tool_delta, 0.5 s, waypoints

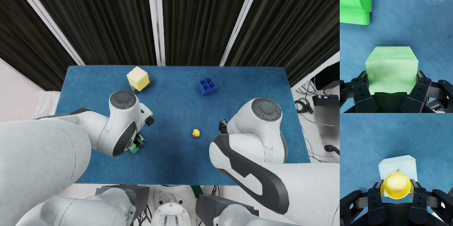R 224 725 156, 0 100 -2, 48 -1 -88, 43. L -165 761 171, -11 99 -11, 72 0 -70, 65. Camera 826, -1 93 36, 100 1 0

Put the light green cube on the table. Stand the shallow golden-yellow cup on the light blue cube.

R505504503502501498460 L497506503499500500460
